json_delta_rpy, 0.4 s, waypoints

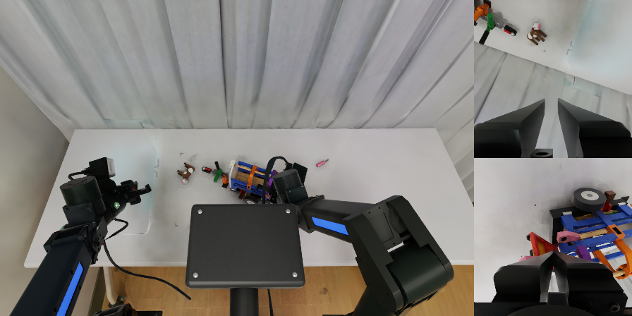R 366 -110 89, 57 9 -82, 29 91 30, 0. L 323 288 211, 76 -8 -65, -15 94 -30, 15. Camera 21 13 852, 52 1 -85, 2 -100 0

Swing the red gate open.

{"right": {"position": {"x": 4.4, "y": -13.0, "z": 1.0}, "rotation": {"roll": -0.2, "pitch": -0.3, "yaw": 2.3}}, "left": {"position": {"x": -0.3, "y": 0.0, "z": 0.0}}}
